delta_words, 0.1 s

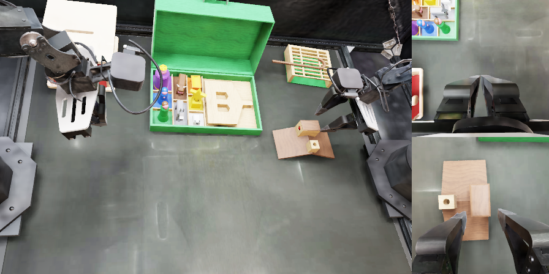R 398 625 424, -47 88 -6, -11 0 99, 40. L -77 547 322, 38 93 4, 9 0 -100, 0. Camera 700, 17 86 48, 98 -19 0

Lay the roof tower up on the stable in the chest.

R left 2 down 5 tipaway 0 open 1 L right 0 tipaway 0
